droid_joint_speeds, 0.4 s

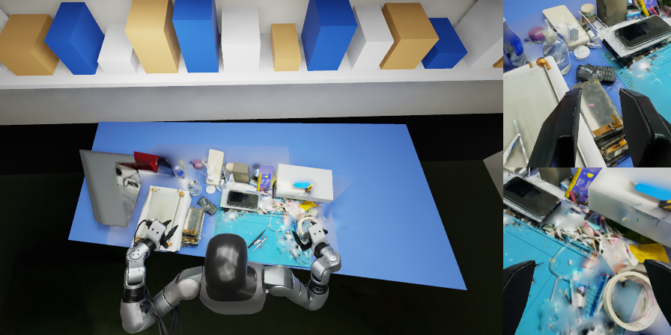R joints 9 -37 -66 -49 15 74 84, 177 -268 204, 73 37 -57, 42 -91 -5, 82. L joints 48 60 82 -39 -69 44 -47, 189 241 236, 70 -47 -53, -59 -81 -6, 28. Camera 18 -40 1157, 41 -2 -91, -1 -100 2

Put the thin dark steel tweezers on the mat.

[0.00, 0.00, 0.00, 0.00, 0.00, 0.00, 0.00, 0.00, -0.35, 0.22, -0.93, 0.19, 0.46, -0.69, -0.01, 0.67]
